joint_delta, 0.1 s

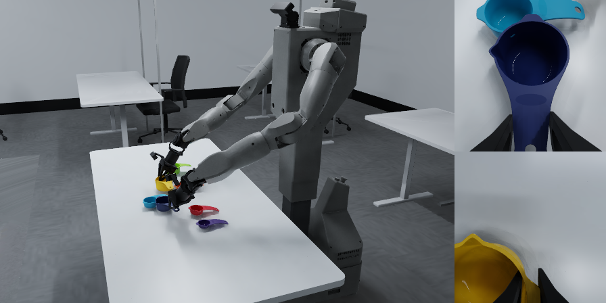R joints -39 -15 56 60 -71 -37 -37, 738 -33 45, 54 5 -84, 11 -99 1, 15. L joints 48 36 -66 -44 27 4 50, 735 276 48, 29 -58 -76, -90 -44 -1, 33. Torso joints -231. Base. Camera 1016 1864 873, -29 -89 -34, -95 31 0

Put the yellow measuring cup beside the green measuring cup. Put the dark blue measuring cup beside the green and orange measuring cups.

R500500500501500499500485 L500500500501500499500489 B500500500
